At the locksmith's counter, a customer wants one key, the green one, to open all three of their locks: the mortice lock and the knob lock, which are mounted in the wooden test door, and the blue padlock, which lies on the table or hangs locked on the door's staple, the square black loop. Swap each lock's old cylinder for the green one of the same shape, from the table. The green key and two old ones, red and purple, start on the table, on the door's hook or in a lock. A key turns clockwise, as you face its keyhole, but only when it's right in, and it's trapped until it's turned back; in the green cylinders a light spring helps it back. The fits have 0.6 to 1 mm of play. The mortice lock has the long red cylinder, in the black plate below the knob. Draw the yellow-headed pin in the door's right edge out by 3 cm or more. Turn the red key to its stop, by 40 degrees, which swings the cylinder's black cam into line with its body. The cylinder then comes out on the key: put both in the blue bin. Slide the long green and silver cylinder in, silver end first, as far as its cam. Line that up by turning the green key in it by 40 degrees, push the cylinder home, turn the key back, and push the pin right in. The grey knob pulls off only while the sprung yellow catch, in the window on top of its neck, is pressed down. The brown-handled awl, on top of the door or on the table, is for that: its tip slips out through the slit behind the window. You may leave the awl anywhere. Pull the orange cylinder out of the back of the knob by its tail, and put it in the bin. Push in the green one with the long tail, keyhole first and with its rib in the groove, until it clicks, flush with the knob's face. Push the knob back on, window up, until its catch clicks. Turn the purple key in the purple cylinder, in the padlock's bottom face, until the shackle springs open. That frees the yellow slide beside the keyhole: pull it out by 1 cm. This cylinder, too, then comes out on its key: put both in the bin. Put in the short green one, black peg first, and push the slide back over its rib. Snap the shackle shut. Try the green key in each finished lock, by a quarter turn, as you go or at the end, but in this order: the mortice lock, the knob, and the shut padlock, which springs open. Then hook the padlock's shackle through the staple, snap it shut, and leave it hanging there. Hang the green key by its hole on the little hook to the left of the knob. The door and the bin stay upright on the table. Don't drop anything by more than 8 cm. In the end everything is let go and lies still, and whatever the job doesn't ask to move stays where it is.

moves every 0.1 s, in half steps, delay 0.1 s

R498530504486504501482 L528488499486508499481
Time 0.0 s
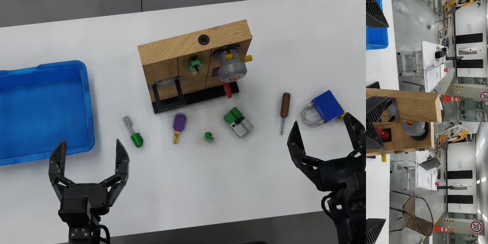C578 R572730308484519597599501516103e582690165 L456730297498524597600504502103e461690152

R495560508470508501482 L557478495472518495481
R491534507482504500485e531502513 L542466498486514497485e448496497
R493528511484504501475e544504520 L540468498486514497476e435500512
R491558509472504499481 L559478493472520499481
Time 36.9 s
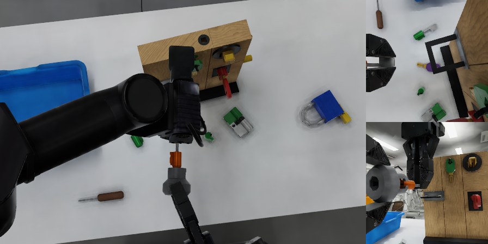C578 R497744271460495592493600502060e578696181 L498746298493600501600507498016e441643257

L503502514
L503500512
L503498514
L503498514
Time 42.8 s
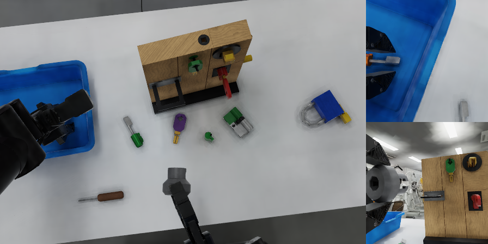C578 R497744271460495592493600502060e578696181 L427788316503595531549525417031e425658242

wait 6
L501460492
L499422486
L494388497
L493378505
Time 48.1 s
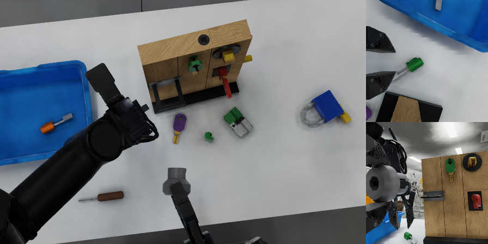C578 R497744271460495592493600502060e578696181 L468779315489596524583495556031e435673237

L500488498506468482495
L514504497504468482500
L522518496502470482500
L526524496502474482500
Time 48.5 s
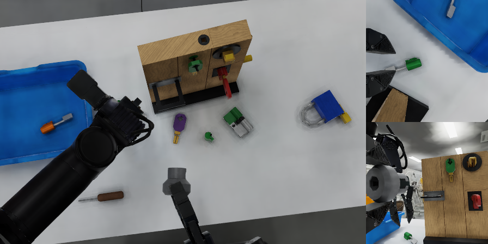C578 R497744271460495592493600502060e578696181 L469777316496596526566483573027e432676232

L522522498501478484500
L516516497501482488500
L510510497501490494500
L508508497501490494500
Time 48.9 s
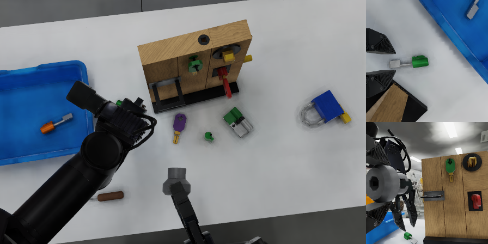C578 R497744271460495592493600502060e578696181 L473780316501596527553476582027e436679230

L510510501501486492500
L512512499501486492500
L514512499501488492500
L510510499501490492500
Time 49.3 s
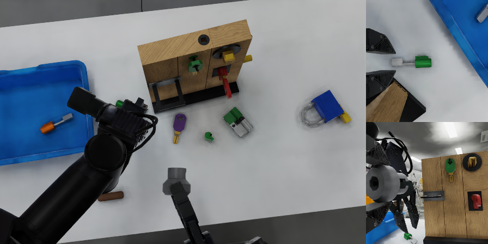C578 R497744271460495592493600502060e578696181 L475782316504596528544473586027e438681230

L504504498500494496500
hold
hold
hold
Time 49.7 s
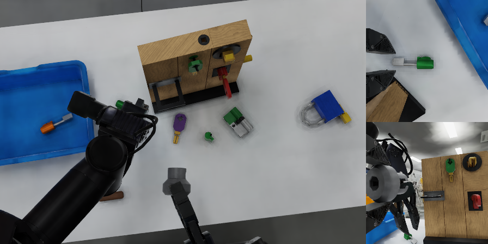C578 R497744271460495592493600502060e578696181 L475783316505596529540471587027e439682229

L501520506
L503540512502498502500
L501540512
L505530511
L501520510
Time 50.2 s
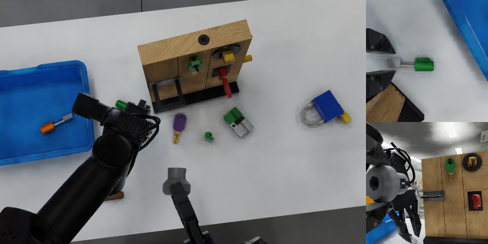C578 R497744271460495592493600502060e578696181 L476790318505595530539471587027e445682231

L501514510
L499506508
L500500504
L498500502502500500473
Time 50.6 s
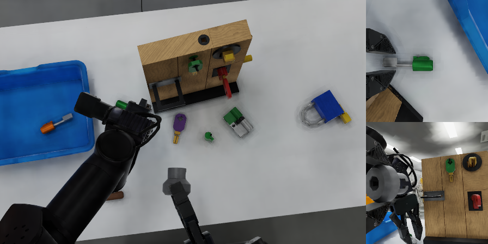C578 R497744271460495592493600502060e578696181 L476792319505595530539471587027e449682233

L498500502502500500473
L498500500500500500482
L498500500500500500484
L498500500500500500484
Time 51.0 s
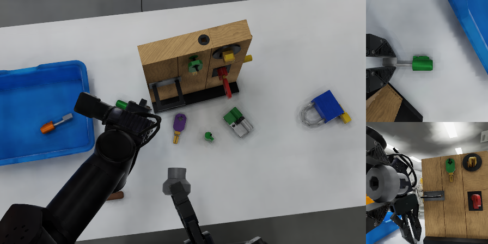C578 R497744271460495592493600502060e578696181 L476792319505595530539470587016e448682233

L498500500500500500484
L500488498
L501474494
L497460486
L494450479
L495470486
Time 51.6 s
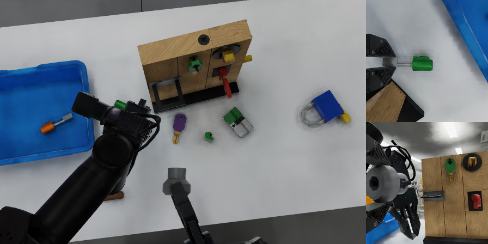C578 R497744271460495592493600502060e578696181 L476786317504595530539471587016e443682230

L498492496
hold
hold
hold
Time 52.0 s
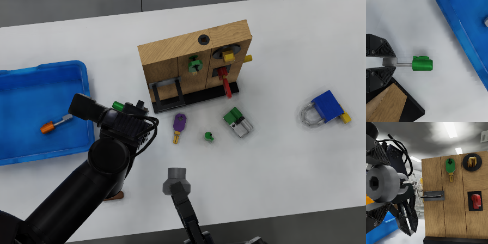C578 R497744271460495592493600502060e578696181 L475784316505595530539471587016e438682229

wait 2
R502494496505498484490 L499488492496516504490
R503490494511494471490 L500476482491530507490
R503486492513492467490 L493466485491536509490
R503484494513490465490 L493464487491536509490
R501484494513490465490 L491464489491536509490
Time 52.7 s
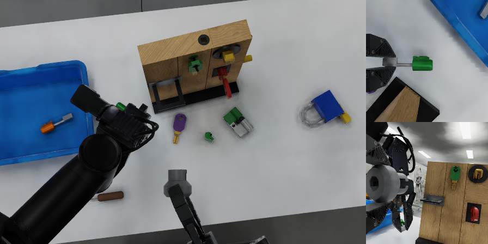C578 R497743270456498590514599509060e581696181 L476780311506597522558478579016e434679230

R503484494513492467490 L493464489491536507490
R501484492513492467490 L493464489491536507490
R501484492513490467490e537500532 L493464489491536507490
R503484494515488467490e541498534 L493464487491536507490
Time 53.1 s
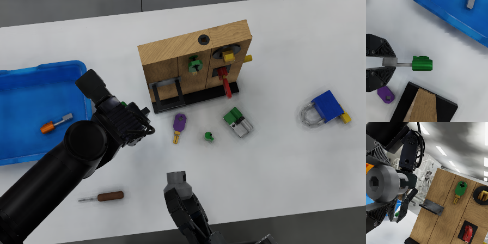C578 R498740268450502587538591519060e587696184 L475774307506599513578487561016e429673234

R501482494517488467490 L493464487491536505490
R503486494515490467490 L493464487492536503490
R501486494515488469490 L489464489492536503490e502478520
R502484496517488469490 L489464489490534503490e506480521
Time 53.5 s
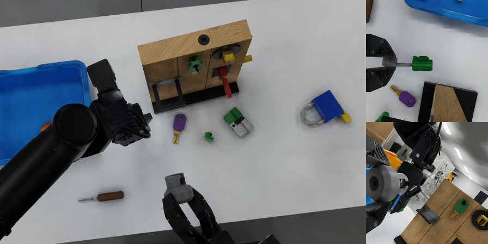C578 R498737267445506583556576532060e595695190 L475767302505600504592493538016e427667238

R504484496517488467490 L495466489490534501490
R505484494517486469490 L497464490492536501490
R504482496517486469490 L495464489492536501490
R502482496519486470490 L495464488490536499490
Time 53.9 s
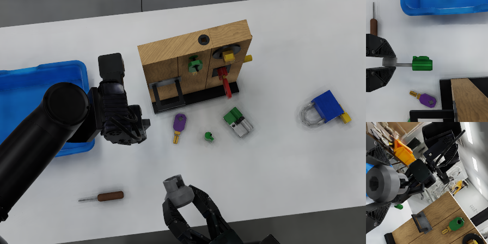C578 R498735265439510578568557546060e604692195 L474761297504600494599497512016e429663242

R502480496521486472490 L497464488490536497490
R502484496519486472490 L497464490490536497490
R503482494519486472490 L495464489490536497490
R502480496521486472490 L497462490492534495490
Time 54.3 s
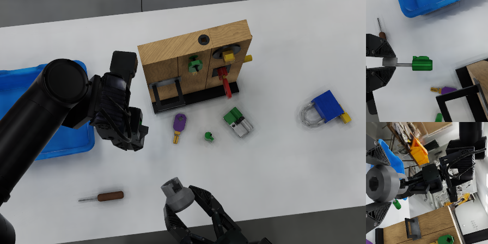C578 R498732264434514574573534559060e613688200 L473755293504599485599494485016e433657248

R502482496521484472490 L497462488490534495490
R502480496522484474490e533476513 L497464486490536495490
R502480496522484474490e531476511 L499464488491536493490
R504482496520486474490 L501462488491536491490e514452523
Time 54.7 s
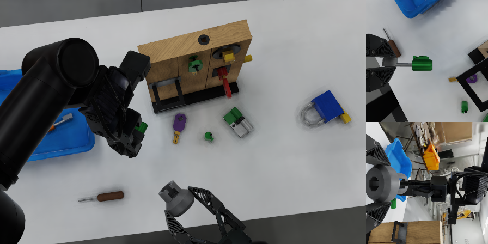C578 R498729262429518568570508571060e620683204 L472748288503597476591488461016e438651253

R504480496522484476490 L503460486491536491490e506440523
R502480498522484478490 L491460489492538495490
R502484498522484476490 L491462487491536493490
R502480500524482478490 L495462484489536491490
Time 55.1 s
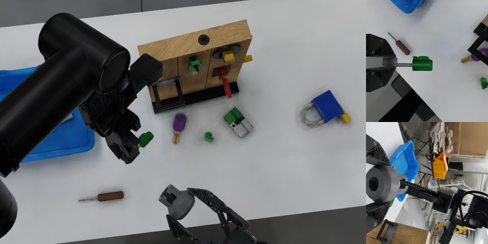C578 R499727261425521562560485578060e625678208 L472742284503594467577477441016e439641256

R502480502526482478490 L491464483491536491490
R503482506526482478490 L489462483491536491490e495428508
R501480506526482478490 L488462483491536489490e495428506
R503480508528482478490 L481462488493536491490
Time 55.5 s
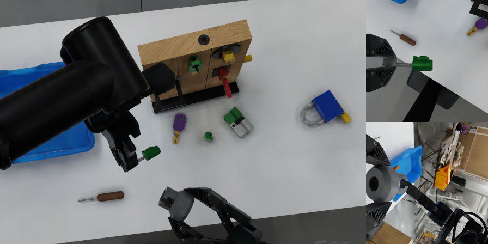C578 R499724261420524556545461580060e629674212 L473735279503591458557464426016e438631258

R503480508526482480490 L485462485491534489490
R503484510526482480490 L488464483489532487490
R503482510526480480490 L489464483489532485490
R503482510526480480490 L490466481489532485490
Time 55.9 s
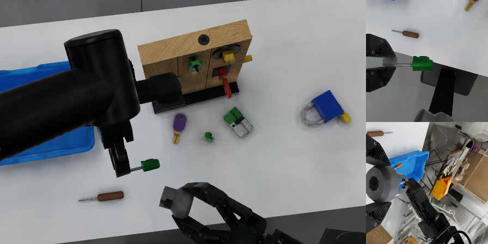C578 R499721262417526549526441576060e631669216 L471728275500587451532453418016e436621258

R503482512528482480490 L490466481487530485490
R501488508517490489490 L492466481487530485490
R502492504 L491468485489528485490
L493478491493516491490
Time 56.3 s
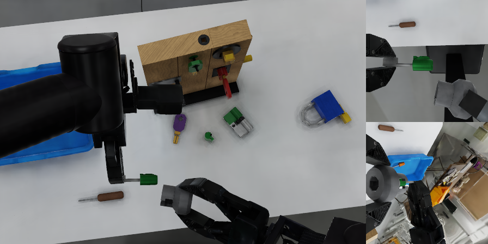C578 R500718263415528544512428569060e633666219 L470722271498582443506443418016e433617256

L493484493495512493490
L497484490495516491490
L497484492495514491490
L497484494495512493490
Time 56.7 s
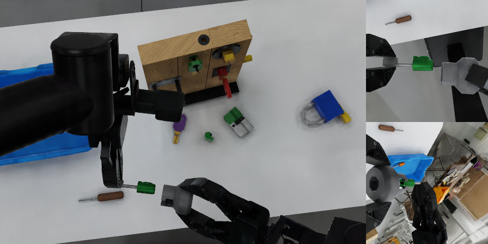C578 R500718263415528544512428569060e633666219 L470718269497580440493440421016e431615255

L494490495496508496490
L502496498e492504497
L508498499
L514500495
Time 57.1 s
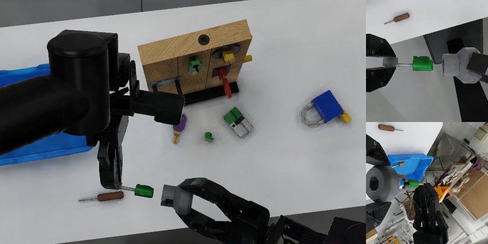C578 R500718263415528544512428569060e633666219 L470717268496579438487438422016e430615255

L508500497
hold
hold
hold
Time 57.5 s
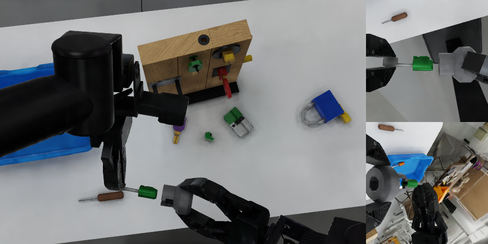C578 R500718263415528544512428568060e633666219 L471717267496578438487438422016e431616255

L504500498490498503490
L508500499477496508490
L506504501483498507490
L502506500
hold
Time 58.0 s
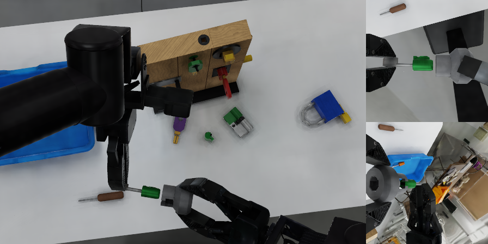C578 R500718263415528544512428568060e633666219 L472717267494572431490430429016e436619258

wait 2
L510500497500496498490
L521500494502494496490
L529500493502496496490
L533500493
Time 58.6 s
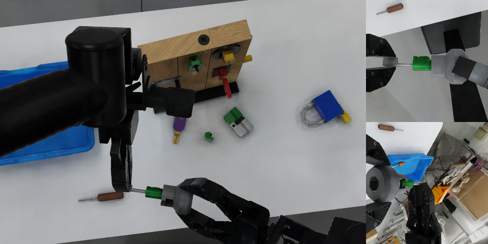C578 R500718263415528544512428568060e633666219 L475717267497572431492431428016e436619258

L535500493
L535502493
L531502493
L527500494
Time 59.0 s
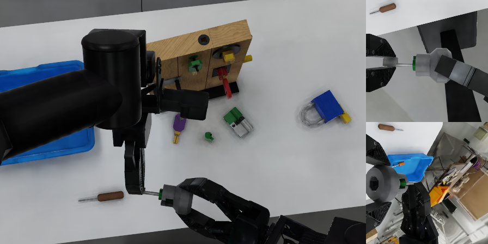C578 R500718263415528544512428568060e633666219 L481717265498572431492431428016e439620259

L522500496
L514500497
L514500497
L516500497
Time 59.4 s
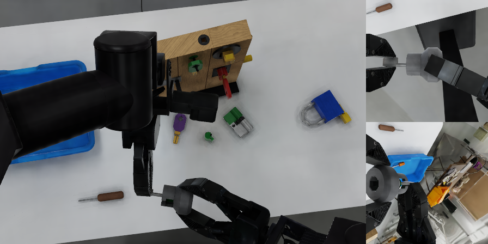C578 R500718263415528544512428569060e633666219 L484717265498572431492431428016e441620259

L518500498e504514502
L518500498e502516500
L516502495
L508502497
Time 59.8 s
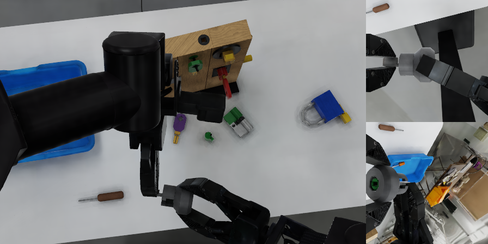C578 R500718263415528544512428568060e633666219 L487717264498572431492431428016e442622260

hold
hold
hold
L502500500500500500516
L502500500500500500517
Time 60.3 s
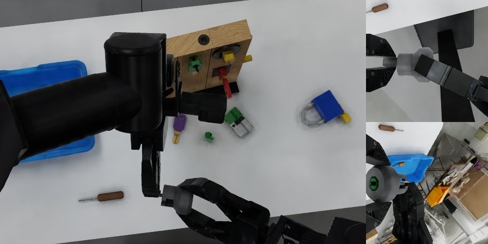C578 R500718263415528544512428569060e633666219 L488717264498572431492431428016e442622260

L502478520500500500514
L500456542500500500506
L501452550
R512504519490512503490 L499474530
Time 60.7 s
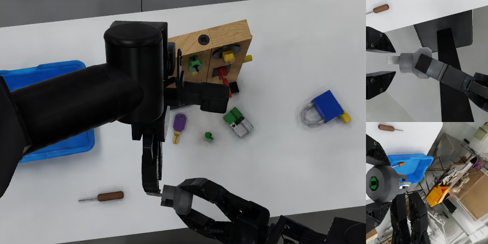C578 R500718263415528544512428569060e633666219 L489712268498572430491430429031e444621260

R525510536481524506490 L497492512
R532514543479530506490 L498498504
R530514541477530506490 L498498504
R528512541477528506490 L496514518514490499500
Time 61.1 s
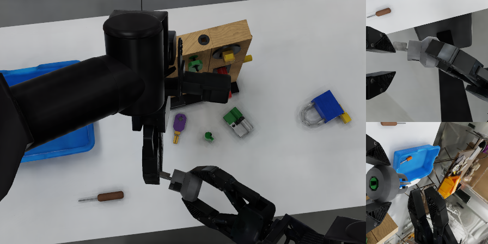C578 R505720270422531555527438574060e633666218 L489710271498572431491431428031e444619260

R530512543479528506490 L497530532526480500500
R530512545479528508490 L497532534528476499500
R530512543481528510490 L499534532528476497500
R532512545483530511490 L497536530526476496500
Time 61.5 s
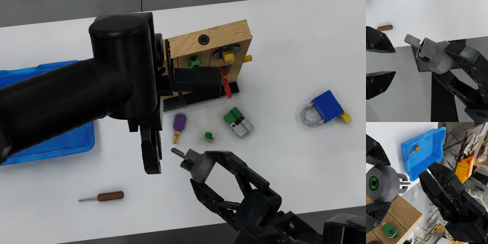C578 R511722280433536565546453575060e633668217 L489716277507584446501446416031e439620259

R532516543483530511490 L499536528524476496500
R532514545483530512490 L499536528525474492500
R532514545485530513490 L499536528523474490500e446544475
R532512545487530515490e484524478 L497538528521474490500e446552471
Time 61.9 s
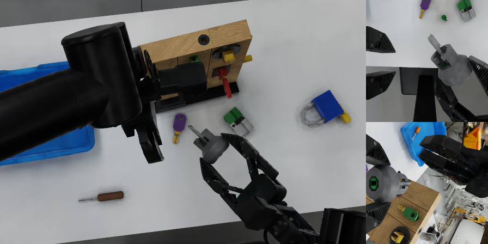C578 R518724289445539574566467567060e631671215 L489724285518592466516463408031e430624255

R530512543487530515490e482526478 L502540524521474488500
R534516543487532515490 L502542522519472486500
R532514543488532517490 L500540522517472486500
R532514543490530517490 L498542524518472484500
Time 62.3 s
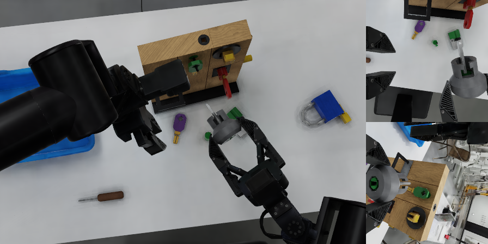C578 R524726298458540581583481553060e627676212 L490731292531594487531477408031e421634249

R530514543490530517490 L500542524518474482500
R528514541493528515490 L496540518514476483500
R521510534495522512490 L497534512509480487500
R518510528495518510490 L497528510509484489500
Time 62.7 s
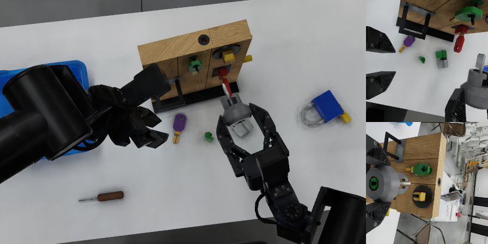C578 R530728307470541586593494535060e622681210 L490738298543590506545484412031e413642242

R512506519495512508490 L497518506507490493500
R507506517498508504490 L496518502505492494500
R503504516 L499514508505492492500
R501504516498504502490 L497516506503492494500
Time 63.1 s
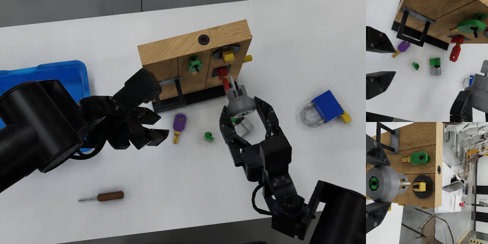C578 R532729311475542588596498528060e619683210 L491742301548587515550486415031e411646237

R502502518 L495516508505492494500
R500502518 L497514508505492494500
R501502516500502502490 L493516505504490496500
R501502512e488508497 L495512506504492496500
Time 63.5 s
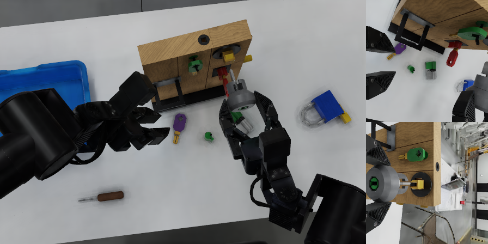C578 R532729314477542588597500526060e617684211 L491744303551584520555487417031e410649235

R499502506 L496508500
R502504500 L498504498
R502506498
R502504498
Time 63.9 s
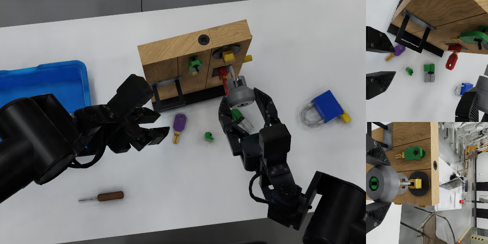C578 R531729316477542588597501525060e616685210 L491745303551583523556487418031e409650234

R502504498
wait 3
R497502510
R494502520500502498490
R491496533
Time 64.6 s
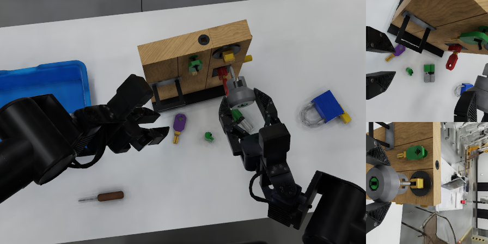C578 R532730316477542588597500525060e616685211 L490745303551583523557487418031e409650234

R488494541
R491494535
R494494526
R494496518
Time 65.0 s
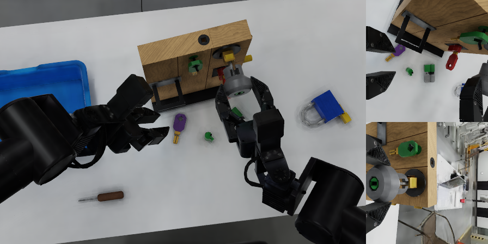C578 R530730323478542588597499525060e612687215 L490745303551583523557487418031e409650234

R495496514
R495496514
R495496514
R495496514
